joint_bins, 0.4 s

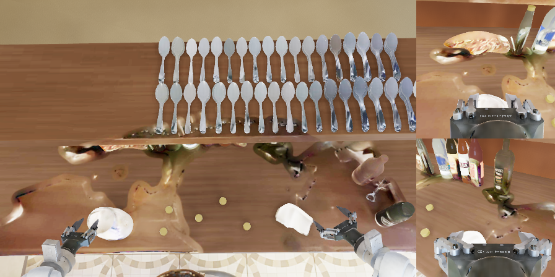R joints -109 62 82 108 14 -22 -67, 297 -464 169, 72 35 -60, 43 -90 -1, 102. L joints 130 -64 -74 -136 -43 41 16, 305 361 188, 73 -15 -67, -14 -99 7, 53. Camera 40 -43 1380, 43 -2 -91, -5 -100 0

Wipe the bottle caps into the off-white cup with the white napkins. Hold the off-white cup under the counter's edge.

125 107 110 107 129 155 124 255 154 189 125 134 1 126 24 114
